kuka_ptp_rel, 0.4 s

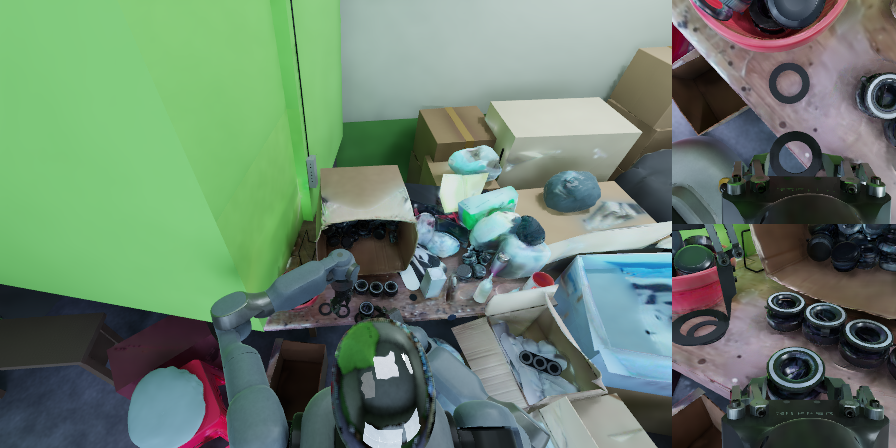R joints -50 57 -10 102 36 -32 10, 523 -44 20, 69 43 -58, 53 -85 -1, 60. L joints -14 -65 53 -83 -165 -18 -87, 497 55 83, 0 0 -100, 77 -64 0, 58. Camera -114 46 1214, 69 2 -73, -1 -100 -3

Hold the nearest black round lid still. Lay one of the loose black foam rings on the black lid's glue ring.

R: PTP_REL {A1 2.06, A2 3.74, A3 -4.73, A4 -0.35, A5 0.16, A6 -0.91, A7 4.26}
R: GRIP(46.9)
L: PTP_REL {A1 0.04, A2 -0.68, A3 -0.07, A4 0.52, A5 -0.13, A6 -7.68, A7 -0.03}
L: GRIP(52.1)
